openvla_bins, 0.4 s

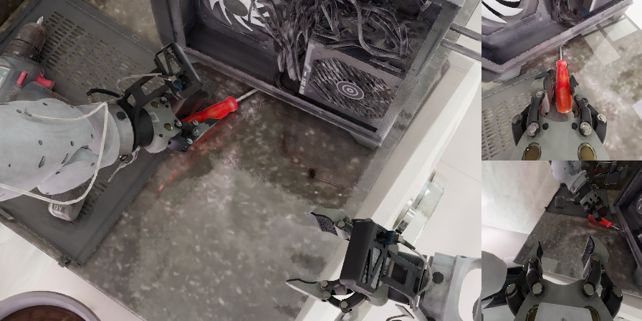R 74 108 742, -91 -21 36, 33 -89 32, 81. L -53 -70 909, 72 -22 66, 51 81 -29, 26. Camera 861, 0 -34 -94

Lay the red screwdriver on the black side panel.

128 128 128 128 128 128 174 102 142 117 124 122 130 0
